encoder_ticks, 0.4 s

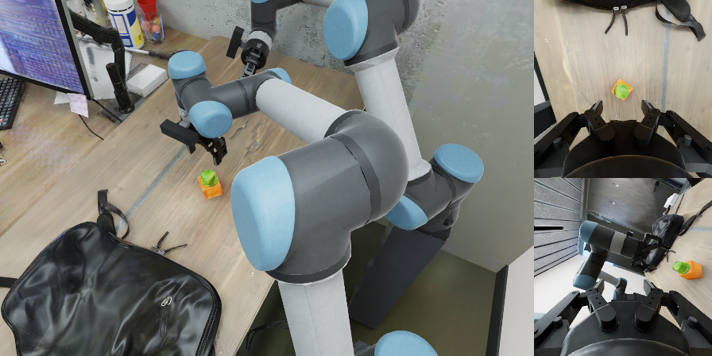R joints -210 -49 67 -18 -44 -110, 571 -216 284, -26 97 0, 32 8 -94, 77. L joints -217 -63 86 -113 -90 -123, 602 -39 157, -1 0 -100, 100 -7 -1, 77. Camera 162 474 923, 27 -54 -80, -89 -45 1
-337,1489,2805,1847,1544,801,77,-426,1335,3022,768,1023,649,77

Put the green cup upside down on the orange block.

-337,1489,2805,1847,1544,801,77,-426,1330,3015,779,1023,649,76
